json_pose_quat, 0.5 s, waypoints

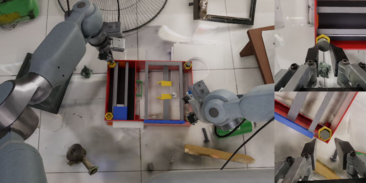R 330 -142 145, 13 6 -99, 49 -87 1, 30. L 561 156 136, -1 -16 -99, -100 2 0, 17. Camera 105 62 1183, 30 -1 -96, -2 -100 0
{"right": {"position": [0.330, -0.142, 0.145], "rotation": [0.013, -0.965, -0.253, -0.073], "gripper": 0.030}, "left": {"position": [0.561, 0.156, 0.136], "rotation": [0.060, 0.699, -0.710, 0.056], "gripper": 0.017}}

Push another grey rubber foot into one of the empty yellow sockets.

{"right": {"position": [0.330, -0.142, 0.144], "rotation": [0.012, -0.966, -0.249, -0.072]}, "left": {"position": [0.563, 0.160, 0.124], "rotation": [0.055, 0.700, -0.710, 0.053], "gripper": 0.000}}
